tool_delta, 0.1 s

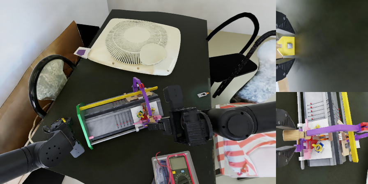R 74 614 266, -33 87 37, 93 22 30, 39. L -387 732 321, -46 67 58, -78 0 -62, 55. Camera 750, 0 82 58, 100 0 0

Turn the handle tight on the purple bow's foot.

R498493499484500491495 L500500500500500500501
